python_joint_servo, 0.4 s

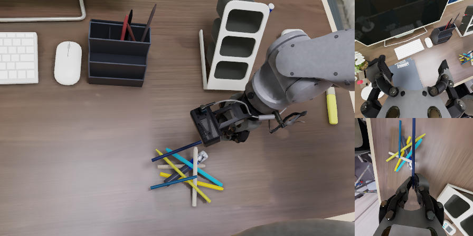R joints 29 -70 -57 -101 -9 -30 18, 311 -76 118, -22 30 -93, 96 23 -15, 6. L joints 101 -53 -145 -121 12 -32 -80, 357 450 368, 77 -29 -57, -37 -93 -3, 121. Camera 155 185 802, 27 -24 -93, -12 -97 22
right.servo_j([0.498, -1.228, -0.992, -1.766, -0.163, -0.525, 0.309])
right.gripper.move(0.006)
left.servo_j([1.759, -0.921, -2.531, -2.110, 0.208, -0.555, -1.399])
left.gripper.move(0.121)

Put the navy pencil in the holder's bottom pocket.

right.servo_j([0.520, -1.159, -0.985, -1.826, -0.030, -0.426, 0.394])
right.gripper.move(0.000)
